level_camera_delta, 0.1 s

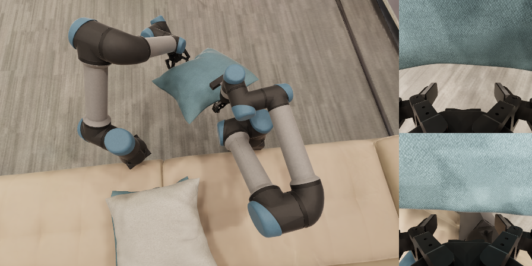R 125 933 433, 0 100 3, 81 -2 59, 85. L -101 1088 744, 43 70 -57, -80 2 -59, 85. Camera 1534, 0 95 30, 100 0 0

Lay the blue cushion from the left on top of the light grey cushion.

R494488481504500500501 L498478481503499498501
